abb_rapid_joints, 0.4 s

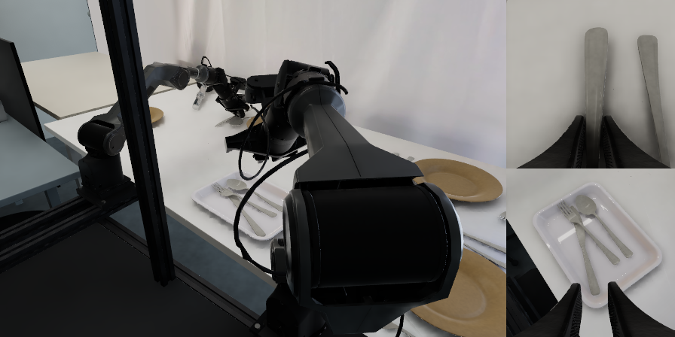R joints 44 40 -34 15 51 -16, 113 -129 222, 38 55 -75, 82 -57 1, 20. L joints 10 155 -131 -19 37 20, 630 442 13, 62 -1 -79, 1 -100 1, 14. Camera -320 -487 510, 65 58 -49, 67 -74 0
T_ROB_R: MoveAbsJ [43.8,39.8,-34.1,15.2,51.5,-16.1], vmax, fine, tool0;
T_ROB_R: g_MoveTo 20.3;
T_ROB_L: MoveAbsJ [9.7,154.6,-131.4,-18.6,36.5,19.9], vmax, fine, tool0;
T_ROB_L: g_MoveTo 14.5;

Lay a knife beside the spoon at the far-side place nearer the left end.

T_ROB_R: g_MoveTo 20.4;
T_ROB_L: MoveAbsJ [9.2,154.9,-132.0,-17.9,35.6,19.0], vmax, fine, tool0;
T_ROB_L: g_MoveTo 29.3;
